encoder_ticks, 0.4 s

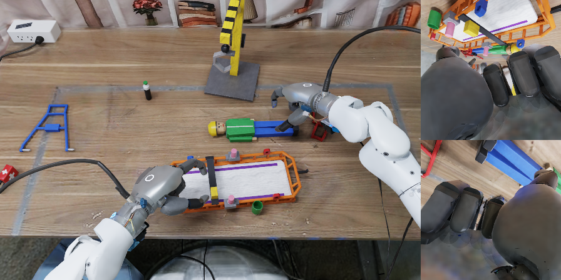R joints -40 -41 -26 -98 -39 -3 35, 594 -159 71, 0 26 -97, -100 -2 0, 66, tips -42 -132 230, -38 -207 231, -10 -145 132, 11 -149 125, 27 -153 115. L joints 90 40 11 -132 38 6 -4, 376 48 117, 16 -70 -70, 99 9 14, 48, tips -33 137 237, -32 194 237, -4 146 139, 19 148 135, 33 153 123. Camera 38 34 879, 52 -1 -86, -2 -100 0
1588,1579,1755,936,1606,2011,2447,66,-42,-132,230,-38,-207,231,-10,-145,132,11,-149,125,27,-153,115,3076,2508,2174,548,2483,2121,2000,48,-33,137,237,-32,194,237,-4,146,139,19,148,135,33,153,123

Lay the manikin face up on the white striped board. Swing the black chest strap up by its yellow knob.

1589,1591,1738,977,1597,2027,2413,62,-42,-132,230,-37,-206,231,-10,-145,132,11,-149,125,27,-153,115,3054,2497,2207,600,2499,2101,2028,42,-32,140,237,-32,193,237,-4,146,139,19,148,135,33,153,123
